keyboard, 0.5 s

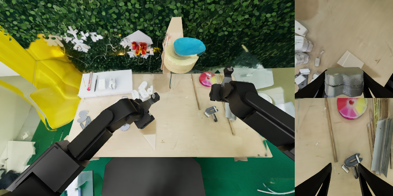R 308 526 300, 5 91 41, 99 1 -15, 46. L -9 544 212, 39 89 25, 55 -1 -84, 58. Base. Camera 656, -1 88 48, 100 1 0

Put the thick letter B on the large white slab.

L> a66 r7 w100 i1 q20 x5
